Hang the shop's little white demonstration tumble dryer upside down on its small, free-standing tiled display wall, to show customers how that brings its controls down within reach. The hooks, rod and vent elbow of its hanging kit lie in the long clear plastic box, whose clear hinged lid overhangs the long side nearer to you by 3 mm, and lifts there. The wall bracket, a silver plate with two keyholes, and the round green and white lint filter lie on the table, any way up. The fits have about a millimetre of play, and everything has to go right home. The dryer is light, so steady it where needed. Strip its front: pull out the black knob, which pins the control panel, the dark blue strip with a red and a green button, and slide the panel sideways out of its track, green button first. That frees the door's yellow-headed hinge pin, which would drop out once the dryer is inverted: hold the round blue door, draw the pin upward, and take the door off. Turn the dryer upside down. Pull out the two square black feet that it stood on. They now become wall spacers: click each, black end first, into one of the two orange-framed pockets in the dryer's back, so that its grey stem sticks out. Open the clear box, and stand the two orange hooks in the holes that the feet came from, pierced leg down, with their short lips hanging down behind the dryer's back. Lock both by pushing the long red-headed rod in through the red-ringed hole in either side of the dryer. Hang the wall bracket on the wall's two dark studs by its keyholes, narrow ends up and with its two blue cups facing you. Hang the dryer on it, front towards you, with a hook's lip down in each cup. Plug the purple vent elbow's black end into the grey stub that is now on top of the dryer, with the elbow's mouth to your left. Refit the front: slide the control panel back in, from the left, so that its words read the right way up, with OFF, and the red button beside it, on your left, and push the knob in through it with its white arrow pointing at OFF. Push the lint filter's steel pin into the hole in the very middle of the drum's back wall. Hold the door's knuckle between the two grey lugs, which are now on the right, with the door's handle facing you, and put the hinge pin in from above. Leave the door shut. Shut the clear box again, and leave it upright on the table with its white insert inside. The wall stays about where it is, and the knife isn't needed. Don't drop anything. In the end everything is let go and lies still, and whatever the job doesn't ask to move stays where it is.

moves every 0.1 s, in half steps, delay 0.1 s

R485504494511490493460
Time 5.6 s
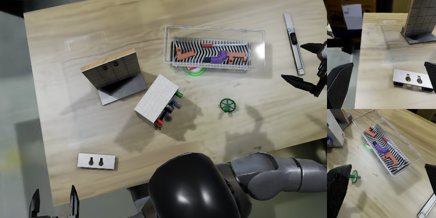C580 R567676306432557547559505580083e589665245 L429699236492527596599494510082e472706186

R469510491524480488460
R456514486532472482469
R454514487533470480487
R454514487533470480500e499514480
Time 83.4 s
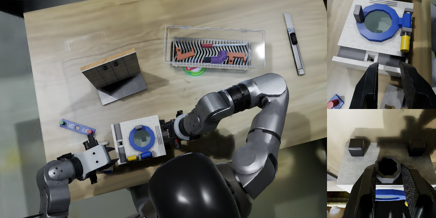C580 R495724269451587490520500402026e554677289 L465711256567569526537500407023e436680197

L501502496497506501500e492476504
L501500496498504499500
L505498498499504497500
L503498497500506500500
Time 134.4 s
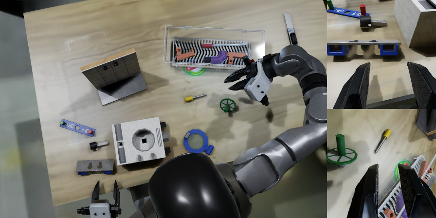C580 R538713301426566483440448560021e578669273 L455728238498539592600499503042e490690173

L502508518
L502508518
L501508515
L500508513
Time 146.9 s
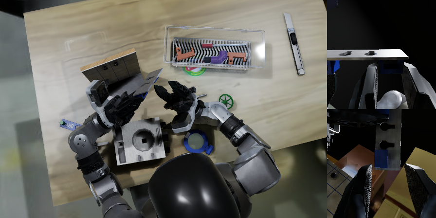C580 R493684296444422526582444511036e553709258 L484667286570435530468434433024e458705234

L497480497508502496490
L496482499507500498490
L496482499507500498490
L496482499507500498490
L496482499507500498490
L498482499507502498490
L498482499507500498490
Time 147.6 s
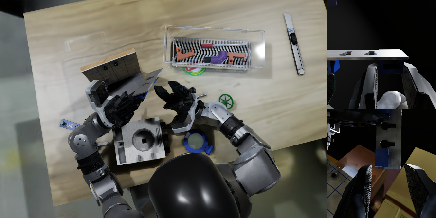C580 R493684296444422526582444511036e553709258 L484667286569434529467435432024e458705234

L498486499
L498488499
L498488499
L498488499
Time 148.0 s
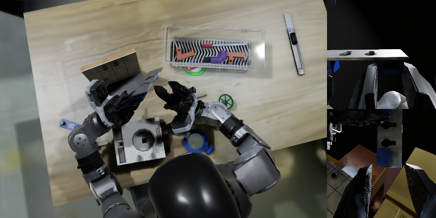C580 R493684296444422526582444511036e553709258 L484666286569434529467435431024e458705234

L499488497
L498488499
L498488499
L498488499
L498488499
L499488497
L499490497
L499492497
L498492499
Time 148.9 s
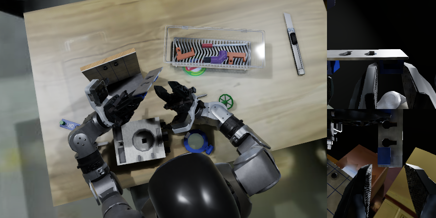C580 R493684296444422526582444511036e553709258 L484666286569434529467436431024e458705234

L498492499
L499492497
L498492499
L499494497
L499494497
L499494497
L499492497
L498494499
L498494499
L498496499
L498496499
L498496499
L500496500
L500496500
L500496500
L498496499
L498496499
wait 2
R485486507
R471470515499502504500
R467458520
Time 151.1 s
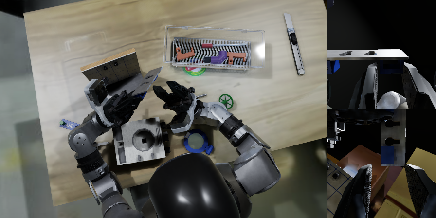C580 R491683296443422526582444511036e552709259 L483665286569433528467437430024e457705234

R471456519
R484470513
R495484507
R500492504
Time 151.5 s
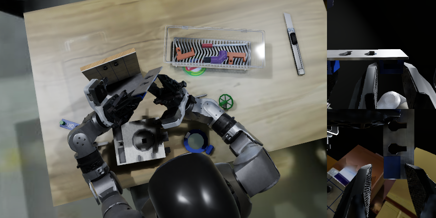C580 R487678298444422527583445511036e548710260 L483665286569433528467437430024e457705234

R501494503
R503494503
R503494503
R503494503
R501494503
R501494503
R501494503
R501494503
R501494503
R501496503
hold
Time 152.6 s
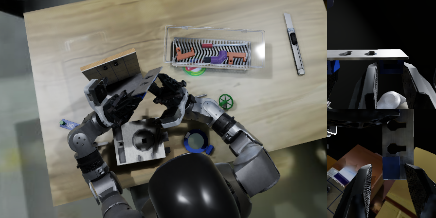C580 R487677298445421527583445511036e548710260 L483665286569433528467437430024e457705234

hold
hold
R502498501500500500464
R502500501500500500464
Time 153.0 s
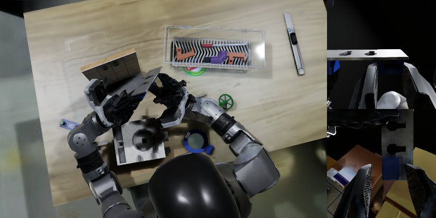C580 R487677299445421527583446511029e548710261 L483665286569433528467437430024e457705234

R500500500500500500478
R498502499501498498483
R498502499501498498483
R498502499501498498483
hold
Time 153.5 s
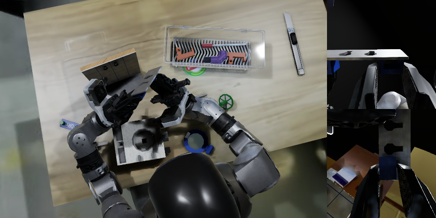C580 R487677299446421527584446511018e548710261 L483665286569433528467437430024e457705234

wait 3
L503500499500502500514
L502500501500502500514
L502500501500502500512
hold
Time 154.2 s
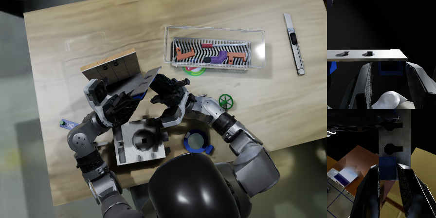C580 R487677299444421527583445511018e548709261 L483664286569433527466437430036e457705235

L501504503
L501504503
L501504503
L494510500
L488516498
L487520500
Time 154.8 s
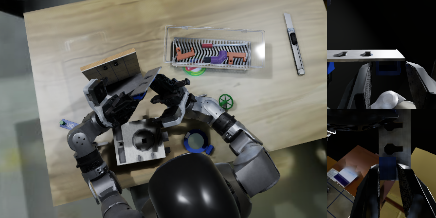C580 R487677299445421527583445511018e548709261 L483664285569432526465438430036e457704234

L487520500
L487520500
L485520501
L490518503
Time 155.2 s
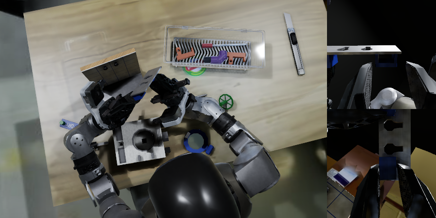C580 R487677299445421527583445511018e548709261 L481666284569432525465438430036e455704233

L491516501
L491516501
L489518500
L490516503
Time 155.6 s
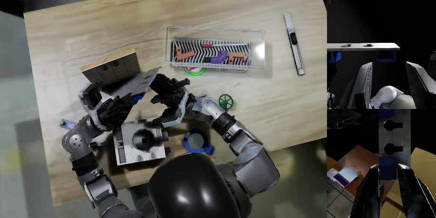C580 R487677299445421527583446511018e548709261 L479668284569432525465438430036e454704232

L491516501
L491516501
L489516500
L489516500
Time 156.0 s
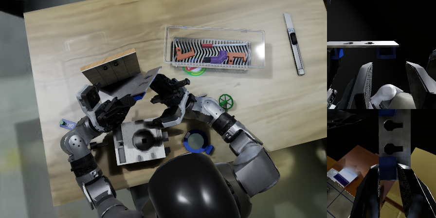C580 R487677299445421527583446511018e548709261 L478669283569432525464438430036e454704232

L491516501
L491516501
L491516501
L489516500
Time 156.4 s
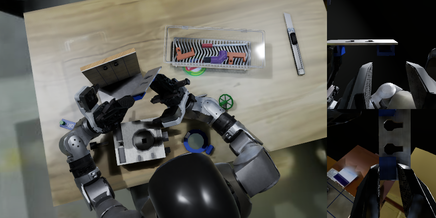C580 R487677299445421527583446511018e548709261 L476671283569432525464438430036e453704231

L491514501
L493512502
L497510503
L497508503
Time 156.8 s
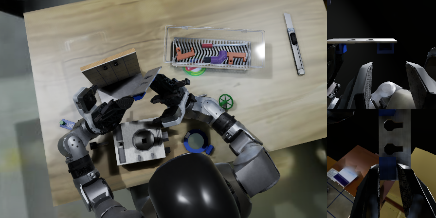C580 R487677299445421527583446511018e549709261 L475672282569432525464438430036e452703230

L499508504
L497508503
L497508503
L497508503
L499508504
L499508504
L499508504
L499508504
L497506503
L497506503
R502498501496498492490 L490516498495490507500
R501498503493494485490 L482524496491486512500
R506492507490492481490 L477526493489482517500
R507490509492494482490 L477522493492484516500
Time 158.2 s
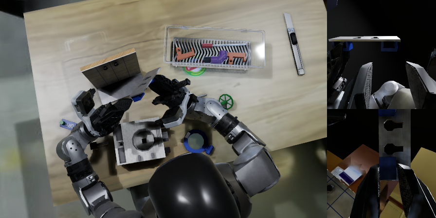C580 R487677298439426527579440514018e551709260 L474675282570436531470434431036e451704228

R507490511491494479490 L478522492491480518500
R506490513488492474490 L478524492490478522500
R506492513488492474490 L477520493490478520500
R503492514488496474490 L475516493490478520500
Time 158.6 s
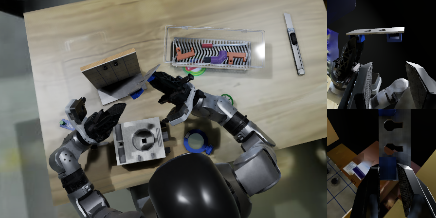C580 R487677299427438527568430521018e556707261 L471679281573446542484427433036e450704222

R501494515487498472490 L476518491490476522500
R501496515488500474490 L478516492490478520500
R496500516488506474490 L476516491492478521500
R489506517489512472490 L474520490490476522500
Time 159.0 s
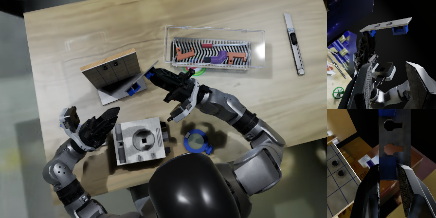C580 R486677301417453529555421528018e561705261 L468682279573458554501422437036e449704217

R489508517491512473490 L474518490490478520500
R487512517495516474490 L476516491490478520500
R484518515497520473490 L474518490490476522500
R482518513501520475490 L474520490490478522500
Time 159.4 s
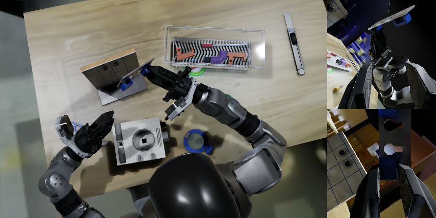C580 R484679303413468538544415529018e561705261 L464686278570470564517419444036e449704212

R481520512503520475490 L474518490490478520500
R481522510505520474490 L473518492490478520500
R479524509507520475490 L474518490490476522500
R489516507506514483490 L479512494493484514500
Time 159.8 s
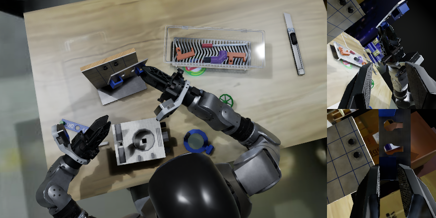C580 R480682304414481547534409525018e558706261 L461690276565482574532419452036e449704207

R490514505508512484490 L479510492493484514500
R488514504509512482490 L477514493493484514500
R486516503511514481490 L478516492491482518500
R488516504511514481490 L478516492492482516500
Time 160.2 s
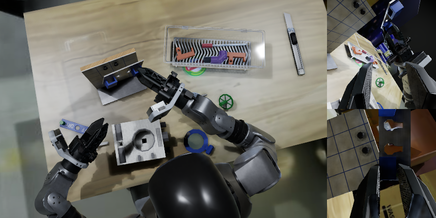C580 R478686305416488552526405519018e556707261 L459692275561490579542420458036e450704204

R492510504509508488490 L481510493493486512500
R492508504509506488490 L481510493494486511500
R492510504509508486490 L481510495494486511500
R492514504510508485490 L481512493493486512500
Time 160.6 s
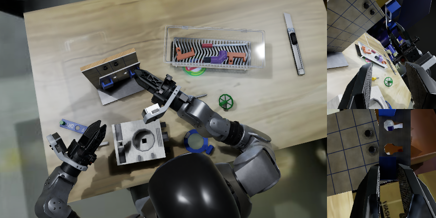C580 R476688304417492556519403514018e553708261 L457694275556497583550421464036e450703201

R495512502510508485490 L481510493495486513500
R494512504509508486490 L481510493496486511500
R494510504511508489490 L481510495494486511500
R497506503507506492490 L484508496495490507500
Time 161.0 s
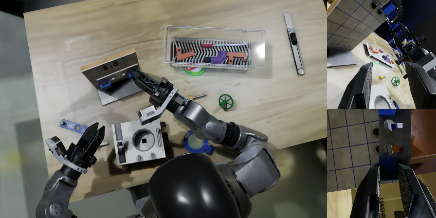C580 R475690304419496558512401509018e552708262 L455695274551503586556423469036e451703200

R498504506507504492490 L485508494495490507500
R495502509507504494490 L486510493495490507500
R494502511507504492490 L483510494495490509500
R494506511505504491490 L483510494495488509500
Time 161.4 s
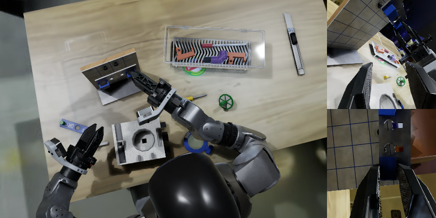C580 R474691305420497560508401506018e551708262 L454696273548506587560425473036e451703198

R494506511507504492490 L482510496495488509500
R496506511507506492490 L483510494495488509500
R494504511507506492490 L483510494495488509500
R496504511507504492490 L481510493495488509500
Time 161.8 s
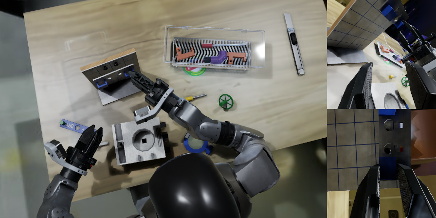C580 R473692305420499561504400504018e550708263 L453698273544510589564427477036e452703198

R496504511507504494490 L483508494496488509500
R496502509504504495490 L485508494498490506500
R500498506 L487506495498492506500
R500496504 L486508497497494503500
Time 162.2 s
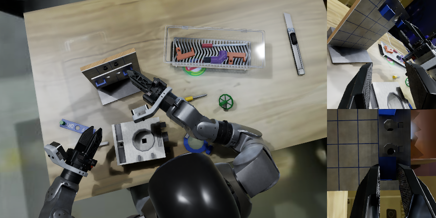C580 R472693306421501562501400502018e549708264 L453698272541512590567428479036e453703196

R500496504 L486506497497494503500
R500496504 L486508497497494503500
R500496504 L486506497497494503500
R500496504 L486508497497494503500
R500496504 L486506497497494503500
R500496504 L486506497497494503500
R500496504 L486506497497494503500
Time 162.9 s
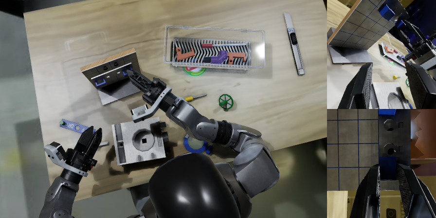C580 R472693307422501562500400502018e548708264 L453698272541512590567428479036e453703196

R501498503 L486506497497494503500
L488506498497494503500
L491506496
L491506496
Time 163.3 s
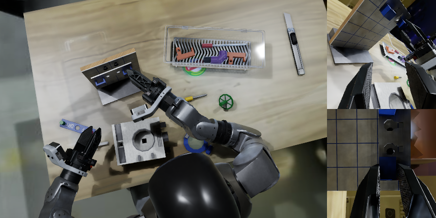C580 R472693307422501562500400501018e548708264 L452698273540513591567429480036e453703196

L493504497
L493504497
L493504497
L493504497
L493504497
L493504497
L493504497
L493504497
L494504498
L496504499
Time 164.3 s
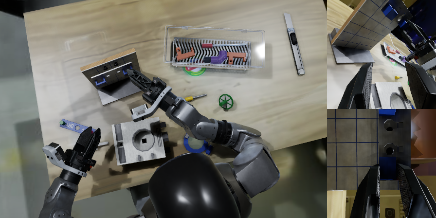C580 R472693307422500562500400501018e548708264 L451699272539513591568429481036e453703196

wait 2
R499498504
R496498509502502501490
R495496513
R495496513504502501490
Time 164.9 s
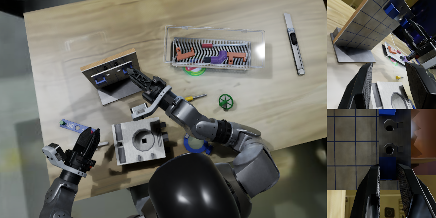C580 R472693308422500563500400500018e548708264 L451699272539514591568429482036e453703196

R495496507
R497500503
hold
hold
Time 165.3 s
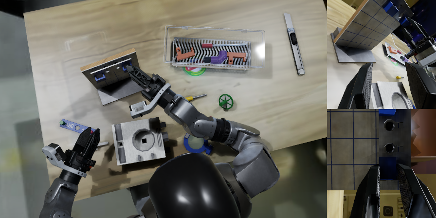C580 R472693309423499564500400499018e547708265 L451699272538514591568429482036e453703196

hold
R496498499
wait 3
R496500500
R495500502499498502490
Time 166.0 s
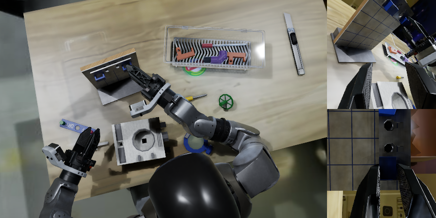C580 R471692310423499564501400498018e547708265 L451699272538514591568429482036e453703196

R496500505
R498502506
R499500504
R499500504
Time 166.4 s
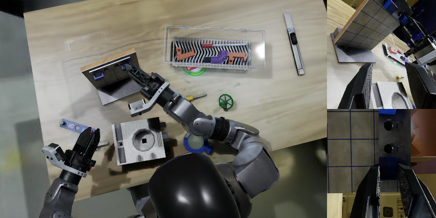C580 R471692310423498564501400499018e547708265 L451699272538514591568429482036e453703196

R499500504
R499500504
R497500507
R496500511
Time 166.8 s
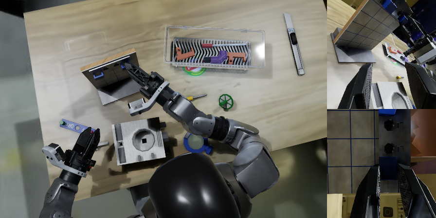C580 R470692311423498564501400499018e546708266 L451699272538514591568429482036e453703196

R498500512
R500500506
hold
hold
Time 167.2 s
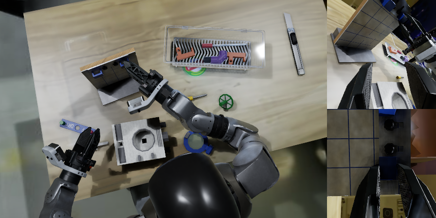C580 R470692312423498563501400498018e546707267 L451699272538514591568429482036e453703196

hold
R499506502
R499512502
R499516502499498497490
R501520503
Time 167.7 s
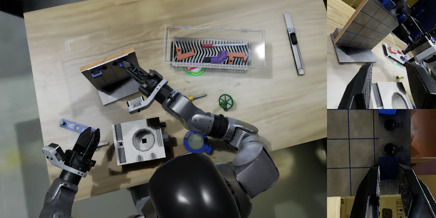C580 R469693312422497563502400497018e546707267 L451699272538514591568429482036e453703196

R502522501
R502522501
R502524501
R502522501495500496490
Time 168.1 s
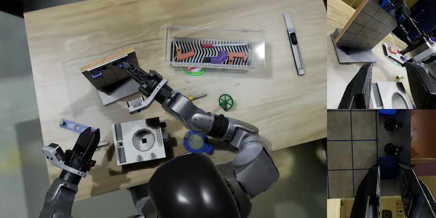C580 R469693312422496562503400496018e546707266 L451699272538514591568429482036e453703196

R504522501495500496490
R504522501494500493490
R504520501494502493490
R504520501494502493490
